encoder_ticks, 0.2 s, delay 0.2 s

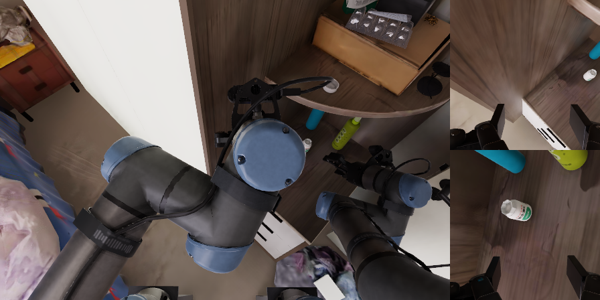R joints -108 -96 -137 -5 118 27, 462 -377 131, 58 30 -75, -40 -70 -59, 68. L joints -120 -71 -98 -69 107 -28, 374 -59 476, 57 0 -82, 3 -100 2, 66. Camera 73 -10 985, 46 1 -89, 1 -100 0
823,956,485,1996,3386,2353,68,677,1237,927,1261,3265,1726,66

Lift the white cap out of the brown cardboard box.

809,959,555,1664,3562,2534,60,593,1021,1171,1180,3299,1637,59
